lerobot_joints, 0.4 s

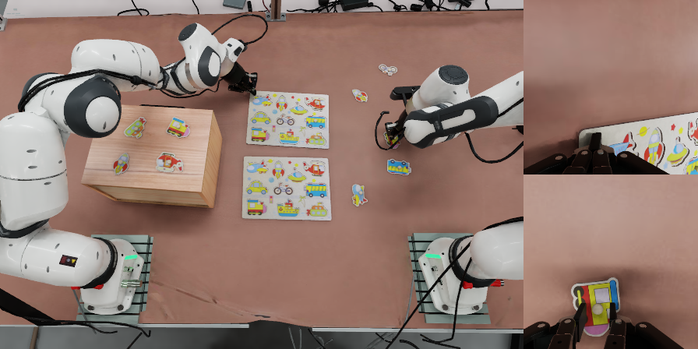R joints 3 13 10 -149 -5 162 14, 421 -417 24, 0 2 -100, 5 -100 -2, 29. L joints -11 53 -23 -90 -20 151 -6, 615 88 20, -1 -51 -86, -1 -86 51, 0. Camera -52 39 1041, 31 2 -95, 0 -100 -2
{"right_j1.pos": 2.6, "right_j2.pos": 12.9, "right_j3.pos": 10.0, "right_j4.pos": -149.0, "right_j5.pos": -5.2, "right_j6.pos": 161.9, "right_j7.pos": 14.0, "right_grip.pos": 32, "left_j1.pos": -10.7, "left_j2.pos": 52.5, "left_j3.pos": -22.8, "left_j4.pos": -90.1, "left_j5.pos": -20.3, "left_j6.pos": 151.1, "left_j7.pos": -6.3, "left_grip.pos": 0}

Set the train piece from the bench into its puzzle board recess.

{"right_j1.pos": 3.5, "right_j2.pos": 14.9, "right_j3.pos": 9.1, "right_j4.pos": -147.8, "right_j5.pos": -7.0, "right_j6.pos": 162.5, "right_j7.pos": 14.8, "right_grip.pos": 33, "left_j1.pos": -11.4, "left_j2.pos": 54.2, "left_j3.pos": -22.2, "left_j4.pos": -89.2, "left_j5.pos": -19.8, "left_j6.pos": 151.6, "left_j7.pos": -6.4, "left_grip.pos": 0}
